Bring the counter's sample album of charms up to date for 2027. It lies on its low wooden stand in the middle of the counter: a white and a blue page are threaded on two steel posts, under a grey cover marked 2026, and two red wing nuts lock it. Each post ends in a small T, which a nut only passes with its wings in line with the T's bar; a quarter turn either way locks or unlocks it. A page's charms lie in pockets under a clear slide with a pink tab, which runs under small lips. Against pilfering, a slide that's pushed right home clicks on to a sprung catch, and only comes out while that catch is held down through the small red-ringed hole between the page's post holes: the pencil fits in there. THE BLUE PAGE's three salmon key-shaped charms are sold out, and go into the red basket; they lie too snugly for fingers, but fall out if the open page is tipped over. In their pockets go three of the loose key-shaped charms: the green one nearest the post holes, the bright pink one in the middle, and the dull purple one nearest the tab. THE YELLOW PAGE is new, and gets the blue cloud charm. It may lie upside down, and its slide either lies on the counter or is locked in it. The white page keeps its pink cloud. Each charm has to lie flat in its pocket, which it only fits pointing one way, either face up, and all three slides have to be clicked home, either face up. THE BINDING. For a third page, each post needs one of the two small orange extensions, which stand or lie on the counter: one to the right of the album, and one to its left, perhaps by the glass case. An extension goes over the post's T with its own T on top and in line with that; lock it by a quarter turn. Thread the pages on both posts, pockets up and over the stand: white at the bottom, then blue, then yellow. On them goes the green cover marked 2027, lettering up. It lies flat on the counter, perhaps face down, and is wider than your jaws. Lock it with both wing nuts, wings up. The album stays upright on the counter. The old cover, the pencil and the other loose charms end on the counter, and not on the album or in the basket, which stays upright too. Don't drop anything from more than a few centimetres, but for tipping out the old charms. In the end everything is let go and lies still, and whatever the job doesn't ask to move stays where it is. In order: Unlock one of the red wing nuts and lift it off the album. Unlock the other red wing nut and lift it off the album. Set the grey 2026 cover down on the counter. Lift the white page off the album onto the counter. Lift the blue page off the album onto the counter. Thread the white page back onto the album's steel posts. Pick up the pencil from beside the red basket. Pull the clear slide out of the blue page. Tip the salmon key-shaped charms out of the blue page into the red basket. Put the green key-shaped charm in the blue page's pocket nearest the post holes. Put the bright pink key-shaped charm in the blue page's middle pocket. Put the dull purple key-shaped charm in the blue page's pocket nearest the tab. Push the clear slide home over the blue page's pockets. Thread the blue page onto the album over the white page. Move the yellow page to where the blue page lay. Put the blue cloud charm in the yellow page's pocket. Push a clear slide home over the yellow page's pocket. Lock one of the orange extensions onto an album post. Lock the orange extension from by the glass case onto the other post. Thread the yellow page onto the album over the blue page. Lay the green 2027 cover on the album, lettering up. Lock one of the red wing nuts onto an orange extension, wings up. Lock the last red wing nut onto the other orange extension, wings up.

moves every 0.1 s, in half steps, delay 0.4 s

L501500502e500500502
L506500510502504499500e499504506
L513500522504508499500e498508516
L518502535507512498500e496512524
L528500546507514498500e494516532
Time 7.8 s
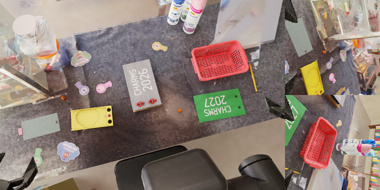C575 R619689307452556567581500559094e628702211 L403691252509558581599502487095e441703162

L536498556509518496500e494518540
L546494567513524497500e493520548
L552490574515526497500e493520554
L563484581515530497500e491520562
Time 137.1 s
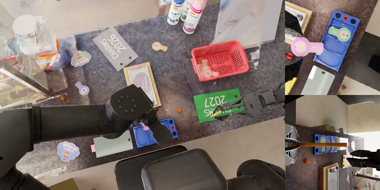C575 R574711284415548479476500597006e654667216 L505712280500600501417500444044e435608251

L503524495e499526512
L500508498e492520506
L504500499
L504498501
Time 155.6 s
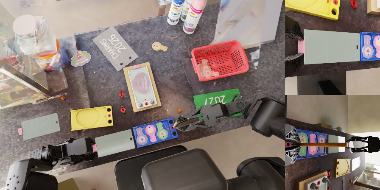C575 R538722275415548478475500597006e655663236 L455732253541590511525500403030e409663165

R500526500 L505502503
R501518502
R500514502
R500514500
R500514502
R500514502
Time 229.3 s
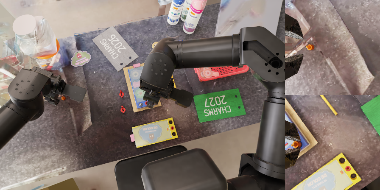C575 R515721301500600500461500408015e580619299 L416724307482598506471500404035e406627227

R500500500500500500506
hold
hold
hold
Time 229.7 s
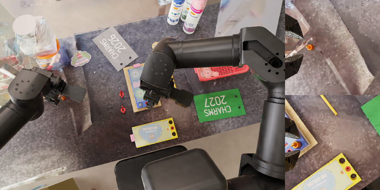C575 R515721301500600500461500408028e580620299 L416724307482598506471500404035e406627227

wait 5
L502516499
L502532499500498502500
L501538496
L503536497
L500532498
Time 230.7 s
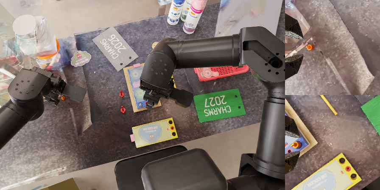C575 R515721301500600500461500408031e580620299 L416724308482598506471500404035e406627227

L499530498
L497518497
L496508499
hold
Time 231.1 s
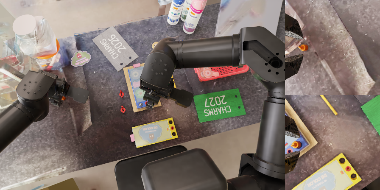C575 R515721301500600500461500408031e580620299 L417731307482598505471500404035e407629229

hold
hold
L500500500500500500472
L500500500500500500472
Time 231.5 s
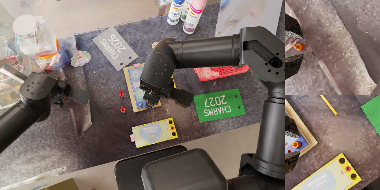C575 R515721301500600500461500408031e580620299 L417734307482598505472500404035e407630231

L500500500500500500480
L500500500500500500492
L500500500500500500492
L500500500500500500492
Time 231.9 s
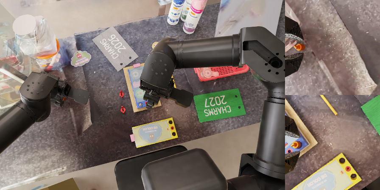C575 R515721301500600500461500408031e580620299 L417734307481598505472500404022e407630231

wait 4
R500476500 L500474500
R500452500 L500448500
R510448502501506504533 L516438502502502499490
R524456502504510509533 L533442502
R562480499505520520524 L567458496502508500490
R590498495508528527509 L595472492502512500490
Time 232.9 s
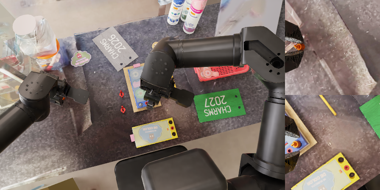C575 R516718301501600499461500408031e582618298 L416731307481598504472499404016e407629230

R617508493505536530500 L618480488498516500490
R622510490503538532500 L625480487500514500490
R626514498502540527500 L628480488500516500490
R622514505500542525500 L629480486500516500490
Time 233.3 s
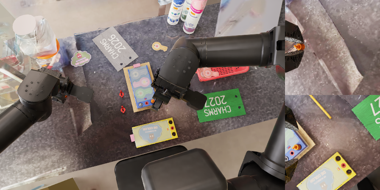C575 R524712301491600504452499412062e598616294 L425722306481598506469500405016e408625229

R622518515498542518500 L628480488500516500490
R620522521495544511500 L629480486500516500490
R615524534495544503500 L629480486500516500490
R615526542497542497500 L629480486500516498490
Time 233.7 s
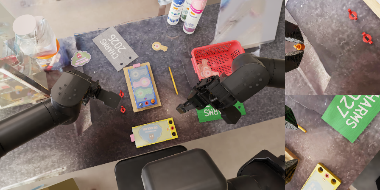C575 R549715300474596512433491427063e637629277 L450718304482598507460500408016e414620238

R611530550496540491500 L625482487500516498490e566500557
R609534553495542486500 L618482488500516500490
R593532547496536485500 L598488487498512500490
R580530542496530483500 L576492492500508500490
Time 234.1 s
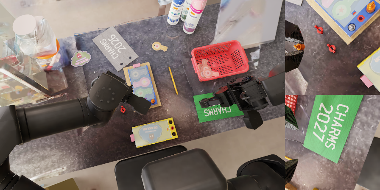C575 R573719306474595518415486449063e653643255 L476714301483598509451499413016e426616250

R556522530497520487500 L540506495
R536514521498514491500 L519518496
R520506511499508496500 L504514499
R505502503 L500506498
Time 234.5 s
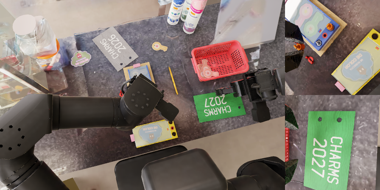C575 R594725316489597521404495474063e655646251 L498711299484598511443500418016e439616259

hold
hold
hold
L502508499
